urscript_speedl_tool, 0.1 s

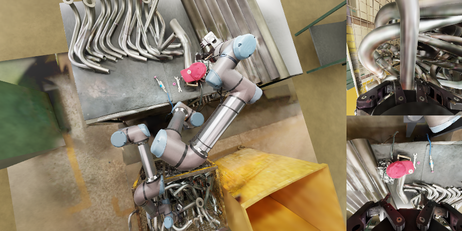R 257 576 410, -9 87 48, -98 1 -21, 87. L 210 1188 -962, 50 78 -37, -35 57 74, 39. Camera 992, 11 99 8, 99 -11 0

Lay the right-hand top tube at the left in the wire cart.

speedl(in_tool([0.000, 0.000, 0.000, 0.00, 0.00, 0.00]), a=5) # right
rq_move(0) # right
speedl(in_tool([0.002, 0.006, 0.012, 0.00, 0.00, 0.00]), a=5) # left
rq_move(255) # left
